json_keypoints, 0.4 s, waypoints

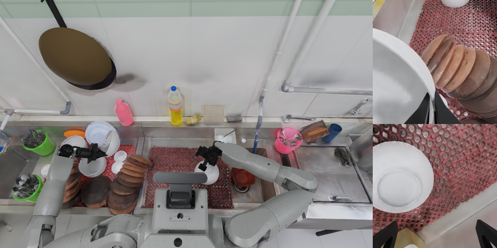R 467 -111 450, 12 29 -95, 42 85 32, 89. L 442 472 549, 22 -75 -63, -98 -17 -14, 5. Camera -94 -37 1651, 57 3 -82, 2 -100 -2
{"right": {"points": [452.4, -146.7, 563.6, 444.4, -157.5, 432.6, 489.8, -65.2, 467.2]}, "left": {"points": [415.3, 562.2, 624.2, 429.2, 470.2, 547.3, 453.9, 474.4, 550.9]}}

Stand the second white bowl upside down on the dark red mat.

{"right": {"points": [460.0, -145.3, 609.5, 470.1, -101.4, 485.5, 499.3, -28.6, 562.2]}, "left": {"points": [446.8, 446.6, 610.6, 445.8, 329.9, 580.7, 465.7, 331.7, 579.8]}}
